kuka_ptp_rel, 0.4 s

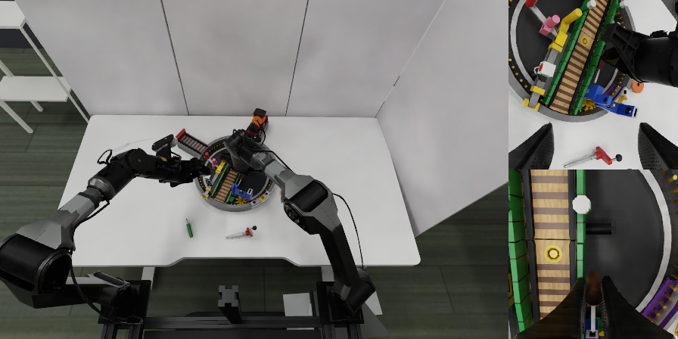R joints 40 132 -111 -9 70 65, 392 -18 83, 18 -4 -98, -37 -93 -3, 10. L joints -20 80 -57 -35 43 -6, 303 110 207, 32 -55 -77, 3 -81 59, 60. Camera -106 -36 939, 51 -2 -86, 1 -100 3

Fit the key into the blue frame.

R: PTP_REL {A1 0.43, A2 -0.11, A3 0.30, A4 -0.04, A5 -0.12, A6 0.43}
R: GRIP(0.0)
